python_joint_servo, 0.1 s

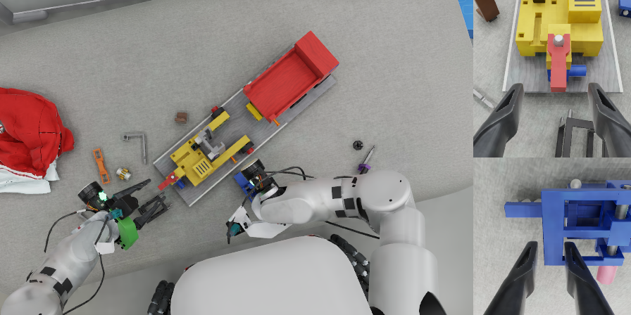R joints -60 -26 99 -2 29 22 61, 205 -60 17, 15 1 -99, 92 38 14, 18. L joints -59 59 -103 8 -51 -13 -25, 256 150 77, 42 -78 -47, -88 -47 -2, 41. Camera 204 9 1023, 9 -3 -100, -22 -97 1
right.servo_j([-1.049, -0.461, 1.729, -0.033, 0.507, 0.390, 1.065])
right.gripper.move(0.018)
left.servo_j([-1.029, 1.021, -1.795, 0.138, -0.897, -0.232, -0.428])
left.gripper.move(0.041)

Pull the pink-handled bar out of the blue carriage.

right.servo_j([-1.071, -0.489, 1.714, -0.109, 0.543, 0.385, 1.118])
right.gripper.move(0.025)
